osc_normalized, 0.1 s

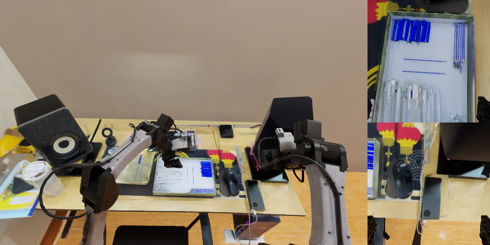R 279 -353 316, 47 0 -88, 2 -100 1, 94. L 376 2 182, 2 -57 -82, -100 -4 1, 94. Camera -92 1 886, 70 -2 -71, 1 -100 3

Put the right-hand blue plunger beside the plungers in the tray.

[0.000, 0.000, 0.000, 0.000, 0.000, 0.000, -1.00, 0.014, 0.012, -0.019, -0.001, 0.005, 0.001, -1.00]
